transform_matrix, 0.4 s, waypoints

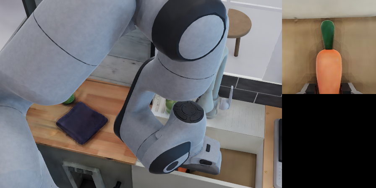R 257 -290 53, 4 -3 -100, -1 -100 3, 29. Camera -229 -294 949, 62 16 -77, 25 -97 0
matrix: 0.999 -0.012 0.040 0.257 -0.011 -0.999 -0.031 -0.290 0.041 0.031 -0.999 0.053; gripper: 0.029

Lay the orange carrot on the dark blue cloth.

matrix: 0.999 -0.017 0.041 0.256 -0.015 -0.999 -0.047 -0.291 0.042 0.047 -0.998 0.052; gripper: 0.019
